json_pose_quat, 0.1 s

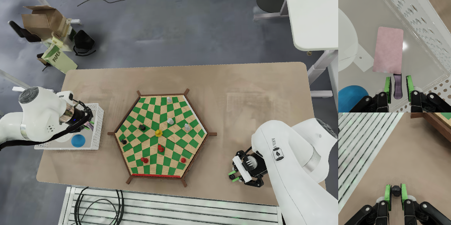R 342 -285 40, -36 61 -71, 86 50 -1, 15. L 531 372 20, 0 0 -100, 81 -59 0, 26. Camera 296 -200 853, 33 21 -92, 8 -98 -19
{"right": {"position": [0.342, -0.285, 0.040], "rotation": [0.332, -0.462, -0.801, -0.187], "gripper": 0.015}, "left": {"position": [0.531, 0.372, 0.020], "rotation": [0.000, 0.890, 0.455, 0.001], "gripper": 0.026}}

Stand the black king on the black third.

{"right": {"position": [0.341, -0.284, 0.047], "gripper": 0.000}, "left": {"position": [0.531, 0.372, 0.026]}}
